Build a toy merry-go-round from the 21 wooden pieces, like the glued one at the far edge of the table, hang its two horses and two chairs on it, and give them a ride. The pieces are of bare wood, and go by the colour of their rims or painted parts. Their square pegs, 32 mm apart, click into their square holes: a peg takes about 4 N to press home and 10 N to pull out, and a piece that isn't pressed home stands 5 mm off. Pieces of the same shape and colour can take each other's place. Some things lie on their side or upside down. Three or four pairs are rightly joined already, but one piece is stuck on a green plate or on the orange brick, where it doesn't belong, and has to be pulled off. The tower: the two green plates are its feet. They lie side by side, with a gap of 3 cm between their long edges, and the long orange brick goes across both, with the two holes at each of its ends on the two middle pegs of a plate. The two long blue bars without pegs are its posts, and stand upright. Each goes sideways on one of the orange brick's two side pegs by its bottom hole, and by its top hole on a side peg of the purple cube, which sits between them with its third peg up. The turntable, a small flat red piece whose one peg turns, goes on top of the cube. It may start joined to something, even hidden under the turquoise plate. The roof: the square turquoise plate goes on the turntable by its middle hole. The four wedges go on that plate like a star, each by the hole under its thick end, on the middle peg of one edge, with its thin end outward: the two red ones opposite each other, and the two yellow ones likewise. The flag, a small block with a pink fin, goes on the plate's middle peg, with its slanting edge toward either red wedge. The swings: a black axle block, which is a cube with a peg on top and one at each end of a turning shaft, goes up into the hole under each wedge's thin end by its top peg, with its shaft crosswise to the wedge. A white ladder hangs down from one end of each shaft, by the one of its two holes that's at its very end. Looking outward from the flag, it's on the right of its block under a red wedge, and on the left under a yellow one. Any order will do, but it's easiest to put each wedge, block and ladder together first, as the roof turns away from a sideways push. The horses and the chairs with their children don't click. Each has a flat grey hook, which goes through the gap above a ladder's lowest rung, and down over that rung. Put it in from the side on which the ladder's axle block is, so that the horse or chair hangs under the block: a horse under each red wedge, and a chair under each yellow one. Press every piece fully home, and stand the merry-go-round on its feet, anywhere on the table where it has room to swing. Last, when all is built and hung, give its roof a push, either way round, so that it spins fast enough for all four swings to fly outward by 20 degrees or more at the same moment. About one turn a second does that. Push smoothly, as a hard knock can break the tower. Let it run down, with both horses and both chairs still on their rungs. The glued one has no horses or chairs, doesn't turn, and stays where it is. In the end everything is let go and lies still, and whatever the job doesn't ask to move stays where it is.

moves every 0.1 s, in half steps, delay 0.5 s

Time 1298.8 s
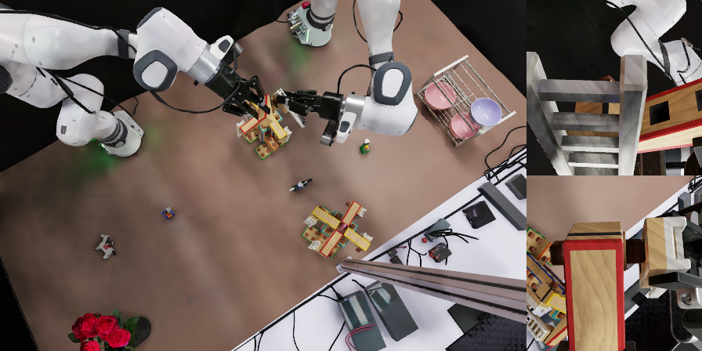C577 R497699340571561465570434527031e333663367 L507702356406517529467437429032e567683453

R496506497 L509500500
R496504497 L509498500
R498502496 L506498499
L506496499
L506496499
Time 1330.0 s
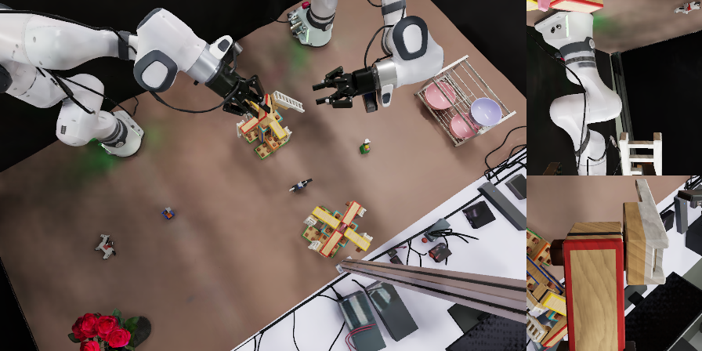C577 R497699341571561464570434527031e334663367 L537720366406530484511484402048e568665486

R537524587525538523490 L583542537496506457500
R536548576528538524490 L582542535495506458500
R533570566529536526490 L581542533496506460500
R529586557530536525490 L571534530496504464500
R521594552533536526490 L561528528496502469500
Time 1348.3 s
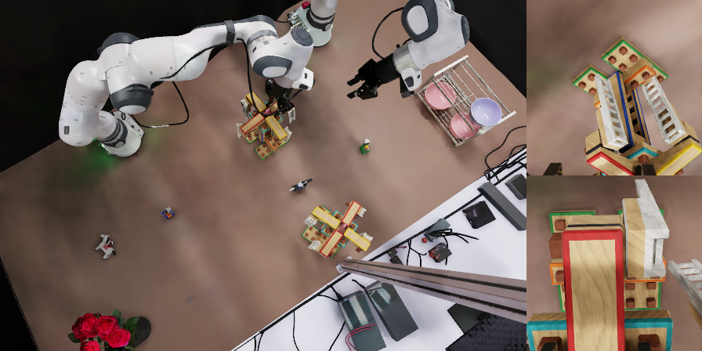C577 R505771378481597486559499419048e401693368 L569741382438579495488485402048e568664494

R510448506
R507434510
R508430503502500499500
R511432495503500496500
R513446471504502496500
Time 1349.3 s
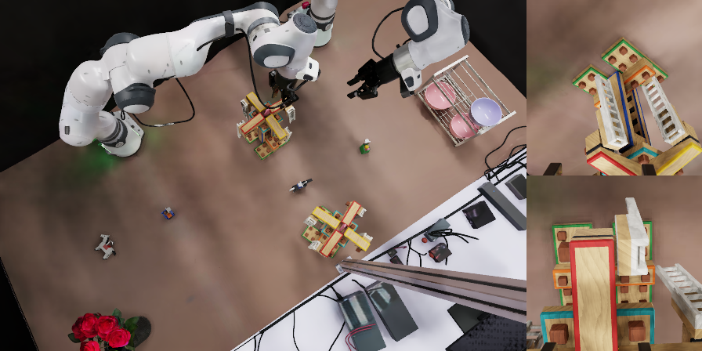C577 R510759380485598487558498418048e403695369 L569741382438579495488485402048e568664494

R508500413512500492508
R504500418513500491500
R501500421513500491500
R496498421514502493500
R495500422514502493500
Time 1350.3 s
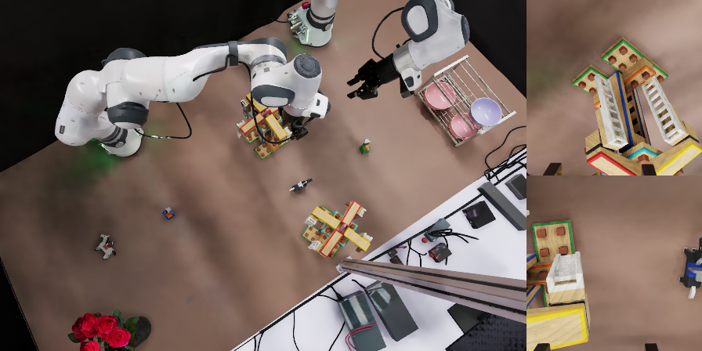C577 R518756349496600492553495415056e402695357 L569741382438579495488485402048e568664494

R489566452513502491500
R487568457513502491500
R487572462513502491500
R488574463515502490500
R490578467515502490500
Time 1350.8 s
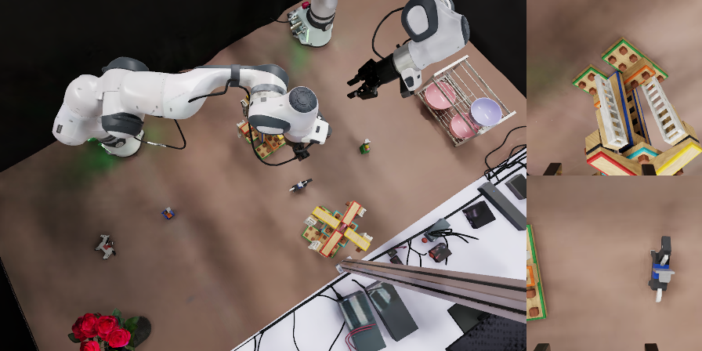C577 R522760333503600496550495414056e401695350 L569741382438579495488485402048e568664494

R492580466515502490500
R493584468513502491500
R494584470513502489500
R493586472514502488500e495510467
R492582475514502488500e495512467
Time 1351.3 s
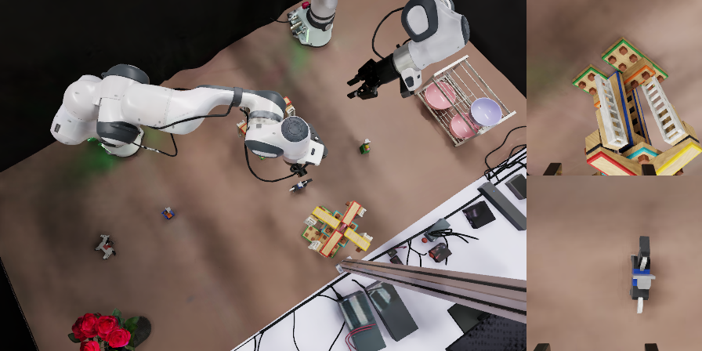C577 R523775322509600500547496412056e400695345 L569741382438579495488485402048e568664494

R490558485513502491500
R490548489512502492500
R493540495512502492500
R493536499512500492500
R491530500511500495500
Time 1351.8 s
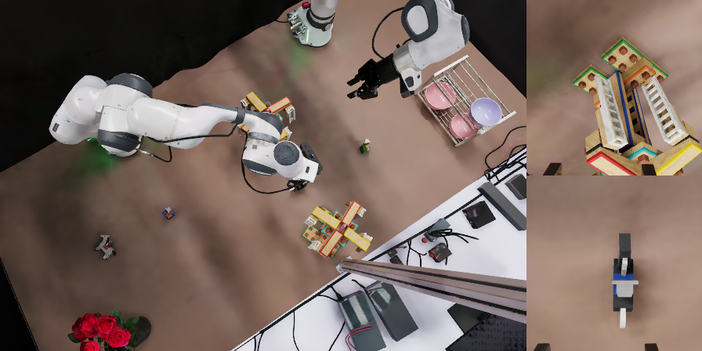C577 R524791315516599504545496411056e400698340 L569741382438579495488485402048e568664494

R490526498511500495500
R491522500511500495500
R491520500511500495500
R491518500509500496500
R490514503509500496500
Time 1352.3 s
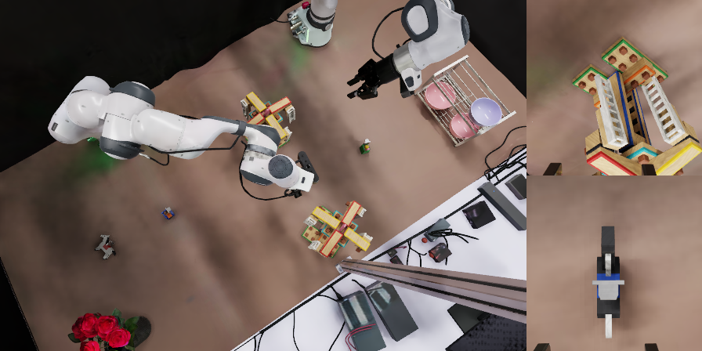C577 R525801311520598506543497410056e401701336 L569741382438579495488485402048e568664494

R490514503509500496500
R490514503509500496500
R488512504509500496500
R489508505510498497500
R487504506508498498500
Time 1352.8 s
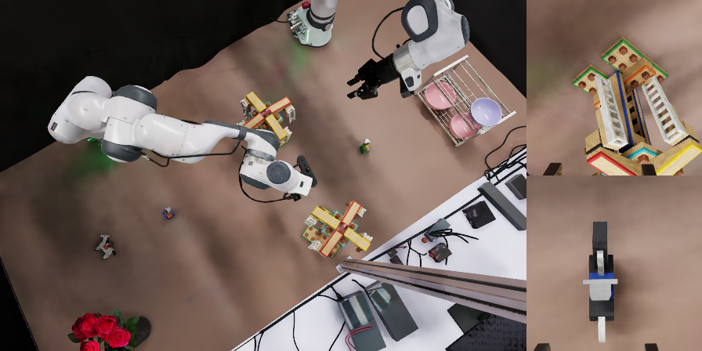C577 R525805309521597507543497410056e402703335 L569741382438579495488485402048e568664494

R487500506508498498500
R490498507508500498500
R490498507508500498500
R489498505506500499500
R488498504
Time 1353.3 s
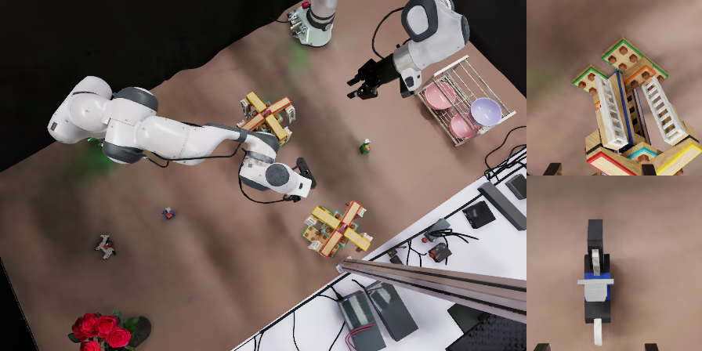C577 R525808309522597508542498409056e402704334 L569741382438579495488485402048e568664494

R490498503
R493496504
R495492503
R495492503
R496492500
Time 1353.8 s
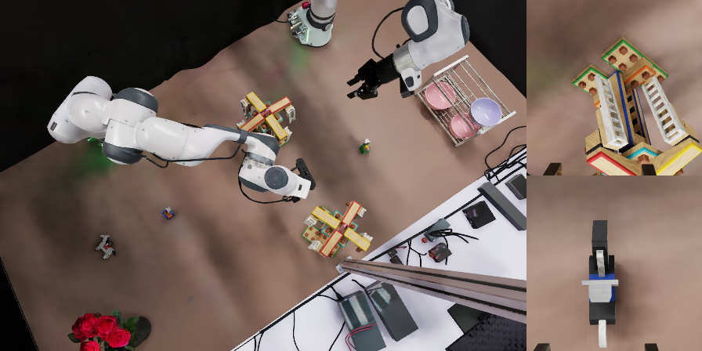C577 R525808309523597511543500409056e402704334 L569741382438579495488485402048e568664494

R496494500
hold
hold
R499504498
R501504497
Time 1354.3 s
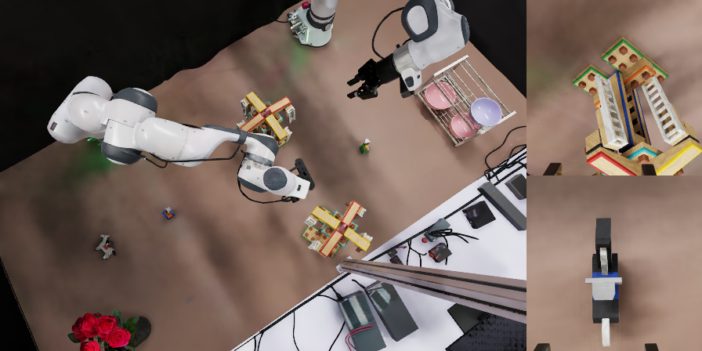C577 R525808310523597512543501410056e401704333 L569741382438579495488485402048e568664494

R501502497
R503502496
R503502496
R503502496
hold
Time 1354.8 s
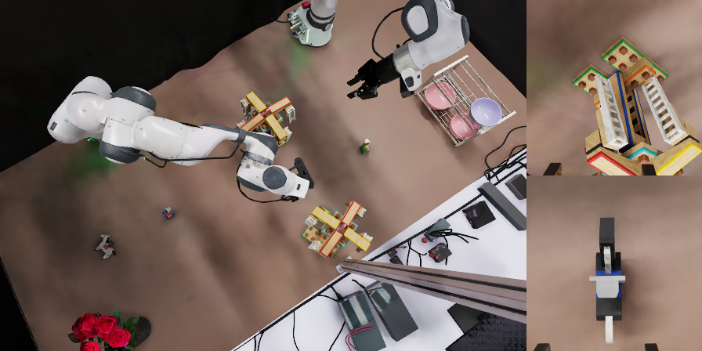C577 R524807310523597511543501410056e401703334 L569741382438579495488485402048e568664494

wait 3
R511514504
R516526505
R524546508
R534564510
R540574509
R543576505
R537558502
R533550499
R530540496
R527536496
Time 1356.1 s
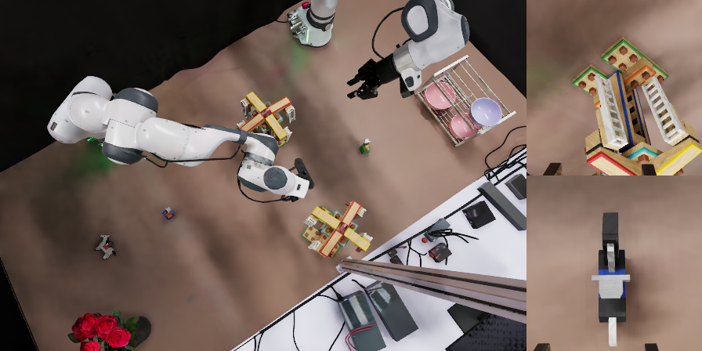C577 R524811311522597512543501410056e402705334 L569741382438579495488485402049e568664494

R524528495
R522526496
R522526496
R521528498
R521524496
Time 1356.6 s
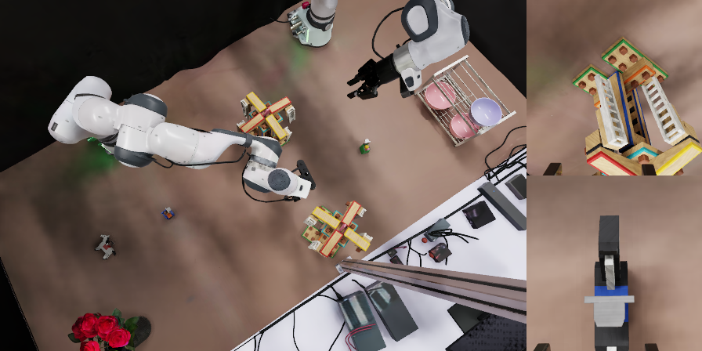C577 R527821313522597513543502410056e406713333 L569741382438579495488485402049e568664494

R521524496
R520522495
R518522496
R518520496
R518518496
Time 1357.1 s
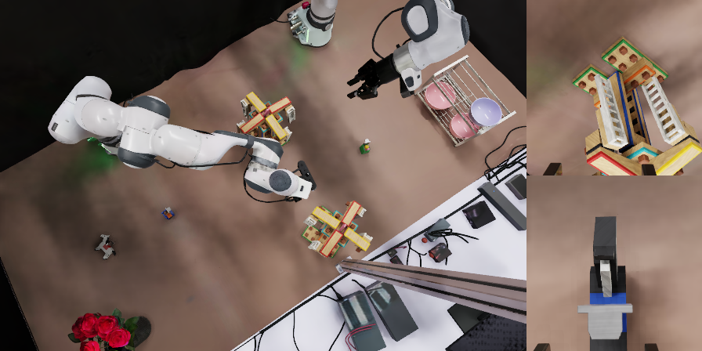C577 R528824313522597513543502410056e407715333 L569741382438579495488485402049e568664494

R517514494
R515512495
R515512495
R515512495
R513510496
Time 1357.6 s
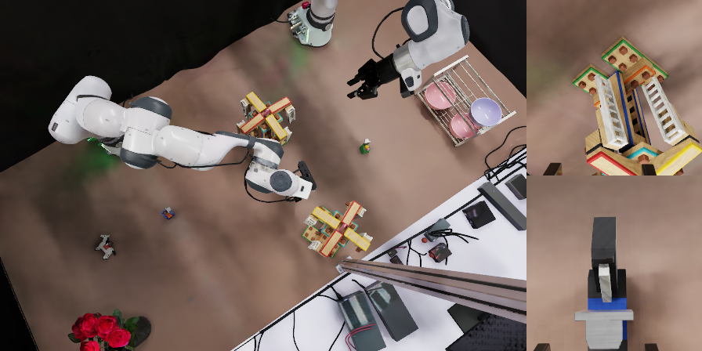C577 R529827313522597513543502410056e408717333 L569741382438579495488485402049e568664494

R509510496
R504506496
R502502495
R498498496
R496496497
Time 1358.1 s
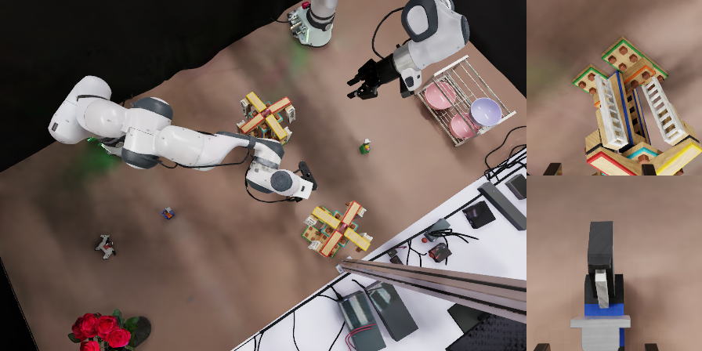C577 R530827313523597513543502410056e409718334 L569741382438579495488485402049e568664494

R496496500
R496496500
R496496500
R496498500
R496498500
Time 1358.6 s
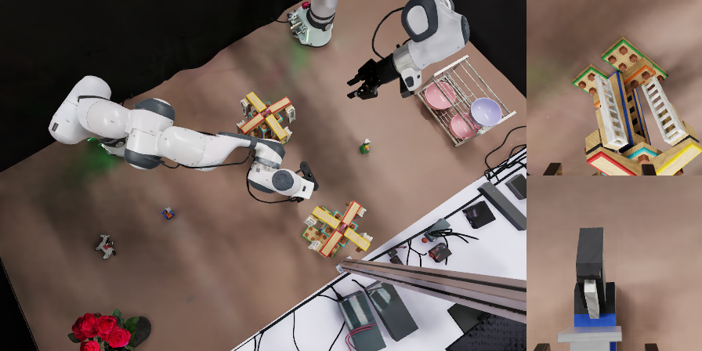C577 R532829313523597511542500409056e409721334 L569741382438579495488485402049e568664494

R496498500
R496496500
R496498500
R496498500
R496498500
R496498500
R496498502
R496498502
R496498502
R496498502500498500460
R496498502500498500460
R497498504500498500460
R496498504500498500460
R496498504500498500477
R497498504502500499477
R498498501502500499477
hold
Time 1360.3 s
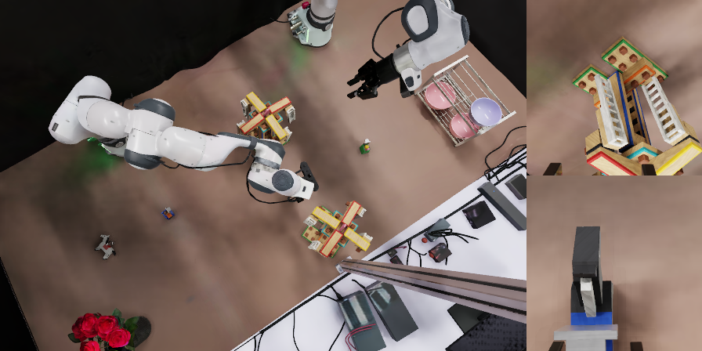C577 R531829312523597511542500409040e409721334 L569741382438579495488485402049e568664494

hold
hold
R504500503
R504500503
hold
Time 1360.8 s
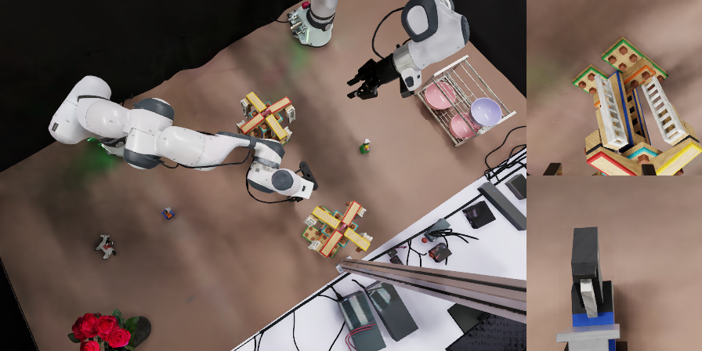C577 R531828312523597511543500409023e409720334 L569741382438579495488485402049e568664494

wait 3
R502484499 L495496498493506499500
R502466499 L491490496486514498500
R501446502 L480480492475524495500
R497430504 L473474487465532493500
R487424511502500499490 L468470485460536491500
R479424517504500500490 L466470486457538490500
R470422524506502499490 L466470486457540490500
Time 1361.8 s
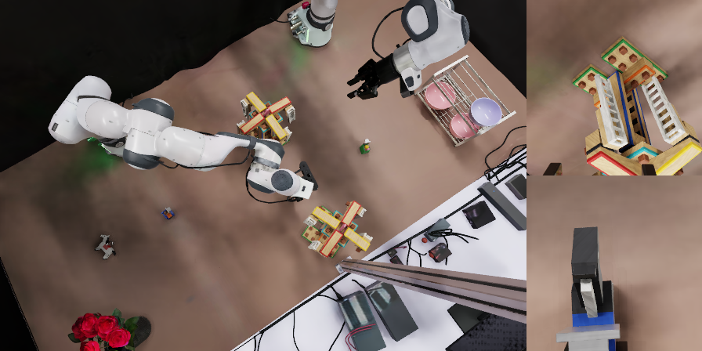C577 R531828312523597511542500409023e409719334 L569741382438579495488484402049e568664494

R465420529508502498490 L466470486457540490500
R462416535509504496490 L468472485460538491500
R461410538508504494490 L470474484461536493500
R467426532506504495490 L478482487468530494500
R465426533506504495490 L478482487470528493500
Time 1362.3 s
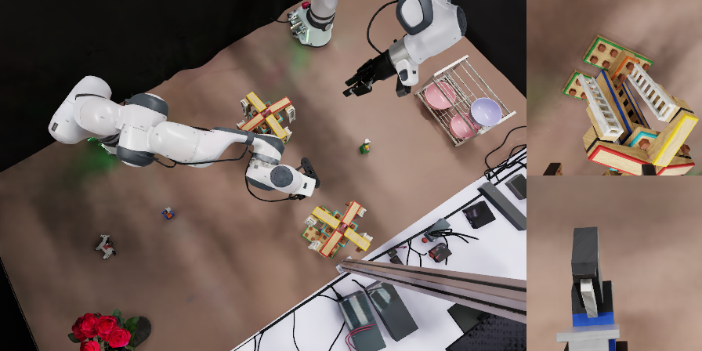C577 R532816313526596510543498410023e406712334 L565736380441580491468466412049e566663498

R466424535508506494490 L478482487470530493500
R470434530508506494490 L478482487472526494500
R469428531508506494490 L475478486468530494500
R469422531508506494490 L471476483463532494500
R467416532507504492490 L469472482460538491500
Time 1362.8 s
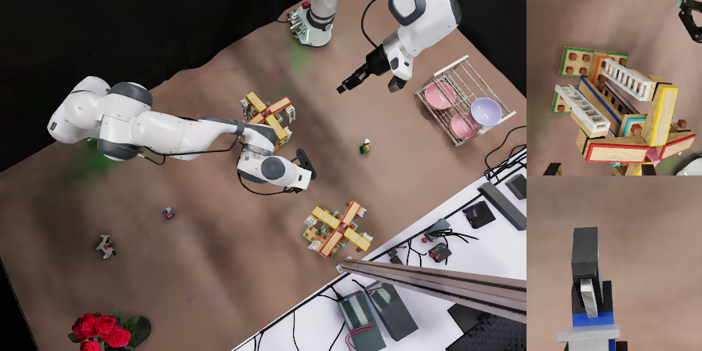C577 R528801318529595512543499410023e399699336 L560731378442580486448450430049e565663502

R468412534507504492490 L465470484458540492500
R466408535507504492490 L465470484457540490500
R466406535507504492490 L465470484457540490500
R474430524505504493490 L476480487468528494500
R474430524505504493490 L476480487470528493500
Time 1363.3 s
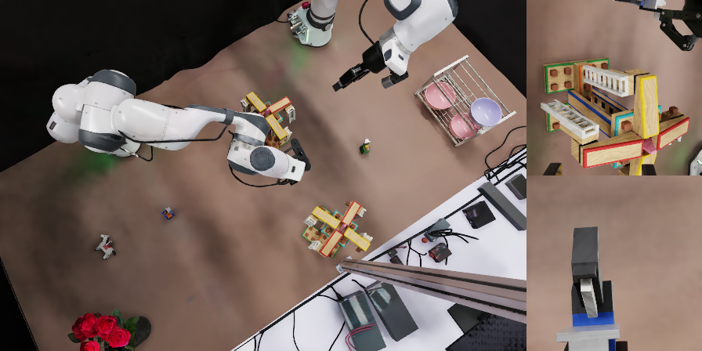C577 R524789323532594514542499409023e392690338 L556727376442580482437442448049e564663504

R473426527507504492490 L475478486468530494500
R481438521508504494490 L479482486472526494500
R479428524507504492490 L475480486470528495500
R476418528507504492490 L474476484467530492500
R480432523508502494490 L479480486472526494500
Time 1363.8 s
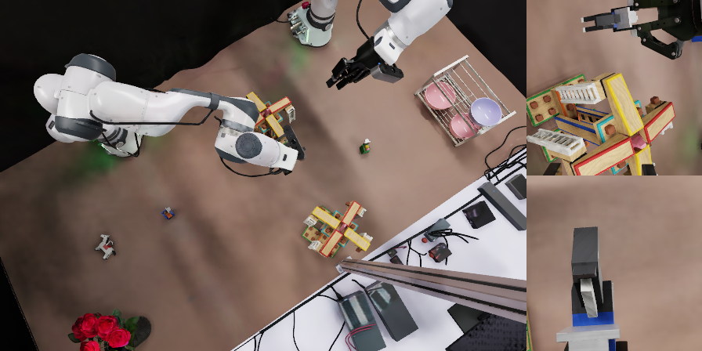C577 R518773329537592516541499409023e382680343 L550721374442578476424437481049e564663508

R477424525508502494490 L477478485470528493500
R473418527508502494490 L474474484465532493500
R478434522508502494490 L479478484471524496500
R475424526508502494490 L479478484473524496500
R472416530508502494490 L479478486472526494500
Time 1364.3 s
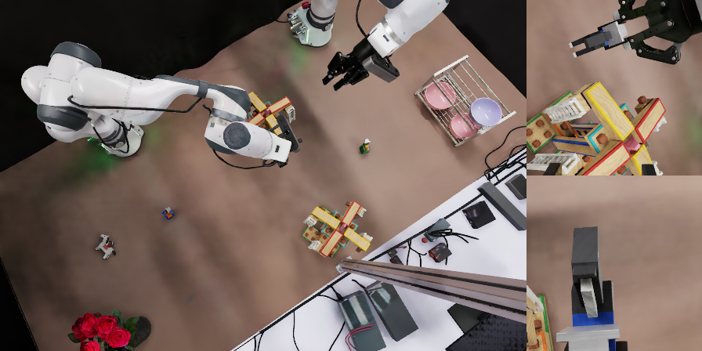C577 R515762334541590517540499408023e375674348 L547717373440575473421439505049e564663509

R473414531508502494490 L481478485472526494500
R471404532508502494490 L479476484470526495500
R469400536509502491490 L479474481470528495500
R469398536509502491490 L479472481469528496500
R466396535509502491490 L479470481469528496500
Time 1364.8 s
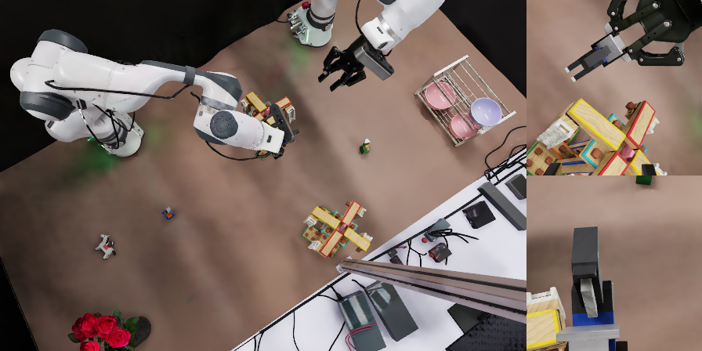C577 R511751338545588518539499408023e368669353 L543714371438573470421445527049e564663510

R466394535509502491490 L480470479468528494500
R470400533509502491490 L480470479470528495500
R471404532509502491490 L478466478465532493500
R474412529510502493490 L475466477465534493500
R479432521508502494490 L480472479470526495500
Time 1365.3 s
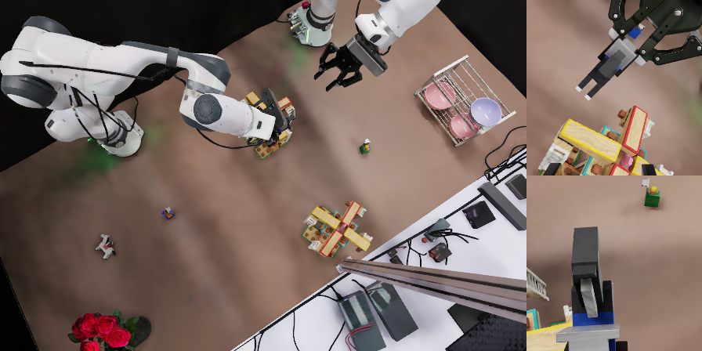C577 R507738343548585519538499408023e360666359 L539711371436571469425453546049e564663511

R484442517509502496490 L479472475470528495500
R487448513509502496490 L476470474465532493500
R491458509510502497490 L475468472463534494500
R496464504510504497490 L477470471468532494500
R496470502508504498490 L481476471472526494500
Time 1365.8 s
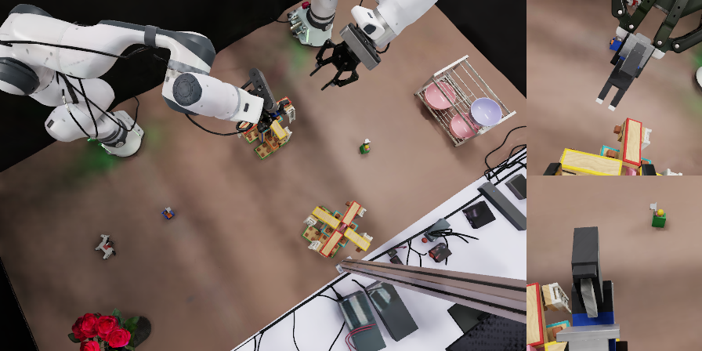C577 R502721350553583520538499407023e351664366 L534706369433567467434467568049e565663511

R498472501508504498490 L486482471479520495500
R498474501508504498490 L486486471482520496500
R498472501508504498490 L487486470483520497500
R498474501508502498490 L487488470485518496500
R499478503506502499490 L490490471487516497500
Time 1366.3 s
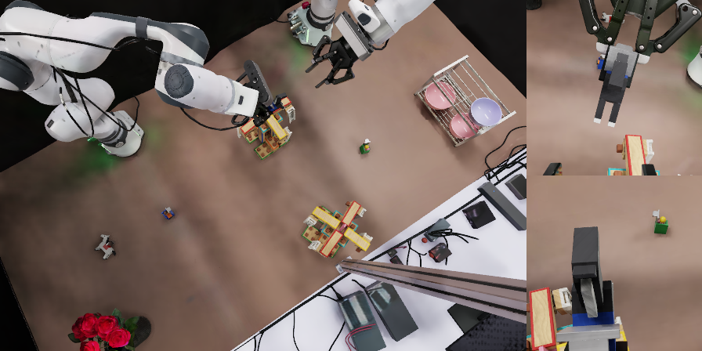C577 R500717352554582520538498407023e349663369 L530701368430563467446484583049e565663511

R504486503 L489492474487516497500
R506494504 L490494476491514500500
R506500504 L493496477496510500500
R506502504 L496498478498508501500
R505504502 L496498479498508501500
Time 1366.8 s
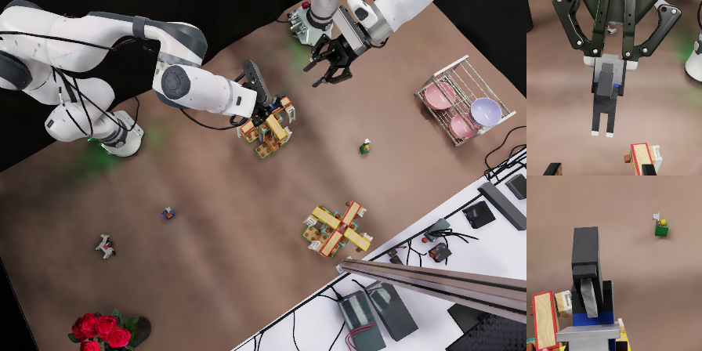C577 R499715352555581522537500407023e348663369 L528698367429562466454495589049e565663510

R505504502 L497498481498508501500
R507504501 L497498481498508501500
R507504501 L497500481
R507504501 L496500484
R507504501 L497500490
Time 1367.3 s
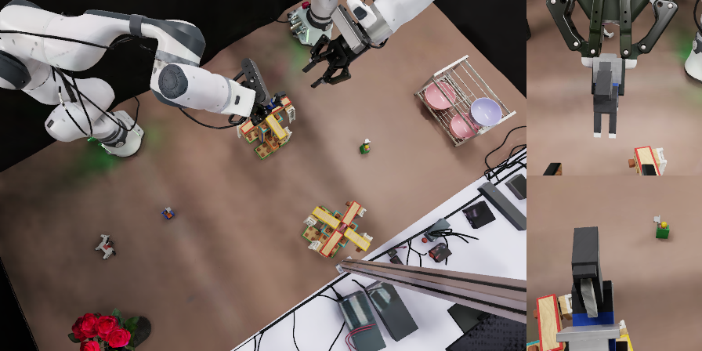C577 R499713352555581522536501407023e347663369 L527698367428561467457499590049e565663509

R506502499
R506502499 L500498504
R505500497 L502498508
R504498498 L502498508
L502498508
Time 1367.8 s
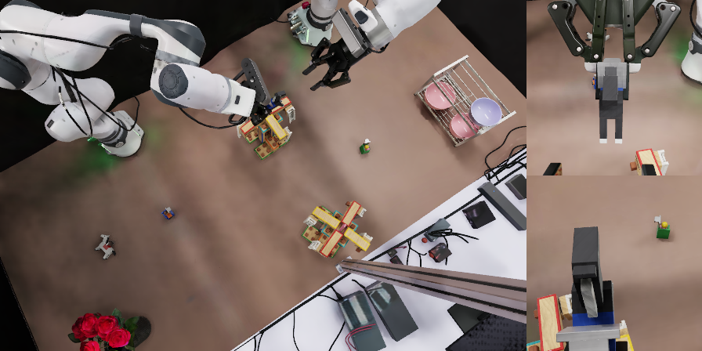C577 R499714352555581522536501407023e347663369 L527698364427561469460499592049e565663506

L502498508
L500498509
L500498509
L499500507
L501502506
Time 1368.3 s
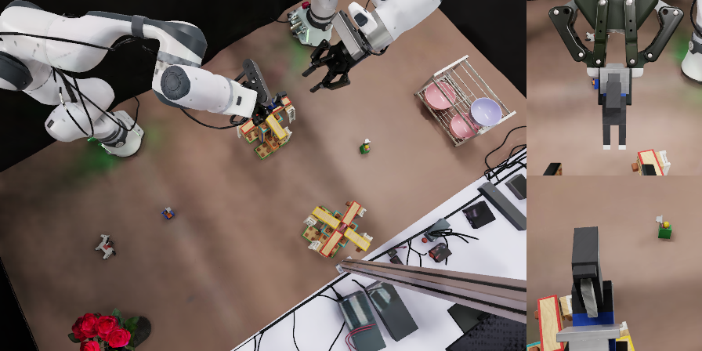C577 R500714352554581523536502407023e348663369 L527698363427561469460499592049e565663504

L500504504
L500506504
L501504502
hold
hold
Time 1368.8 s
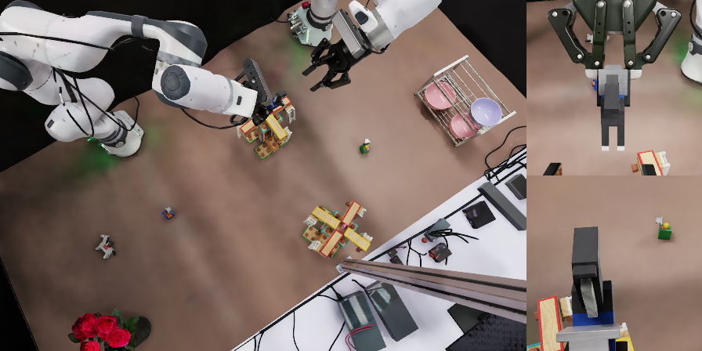C577 R500714352555581523537502407023e348663369 L527697364427560469460500592049e565663505

hold
hold
L492496493
L480492487
L463488480
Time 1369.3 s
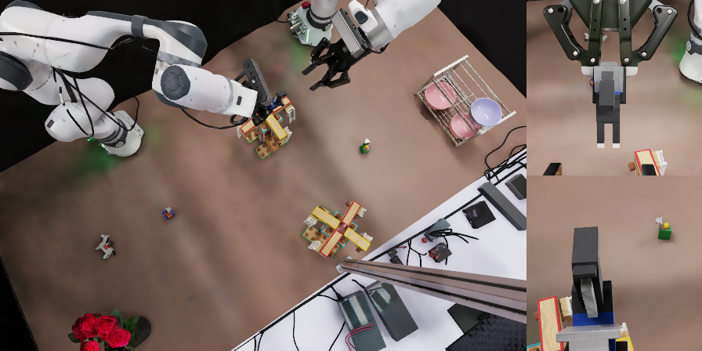C577 R500714352555581523536502407023e348663369 L527698365427560469461499592049e565663505

L445482471
L435486463
L430492459
L435508454
L442518451
L457518454
L465518457
L470514462
L470512463
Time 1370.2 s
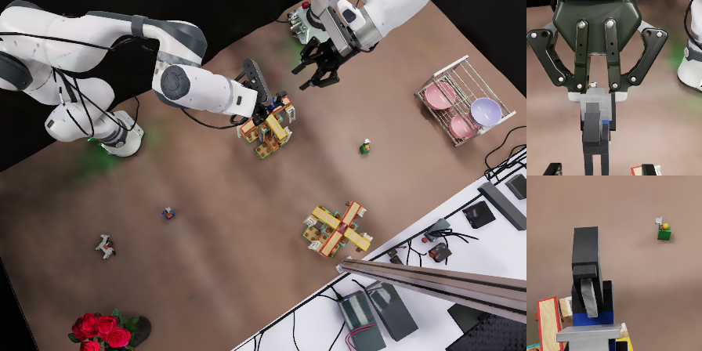C577 R500714352555580523536502407023e348663369 L518696364426560469462501592049e565663505

L475508468
L476508470
L478508469
L479506470
L479508470
